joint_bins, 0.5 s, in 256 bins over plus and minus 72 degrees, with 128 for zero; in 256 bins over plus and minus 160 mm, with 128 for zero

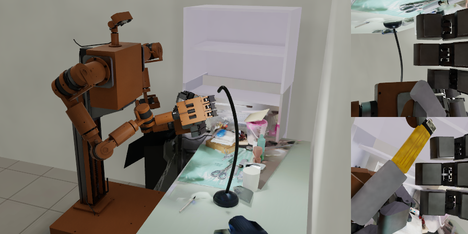R joints 123 -90 -142 -94 -61 40 144, 440 79 307, -32 93 -19, -81 -16 57, 18, tips -137 -56 127, -131 -90 116, -92 -104 117, -72 -130 103. L joints 78 99 146 73 97 -76 -8, 403 43 204, 18 -97 17, 83 6 -56, 17, tips -137 64 124, -132 104 122, -87 109 116, -63 132 104. Camera 945 -1678 878, -32 88 -34, 94 34 0

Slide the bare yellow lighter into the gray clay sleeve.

128 128 126 130 121 128 135 36 128 128 128 128 128 128 128 128 128 128 128 128 128 128 128 128 128 128 128 33 128 128 128 128 128 128 128 128 128 128 128 128
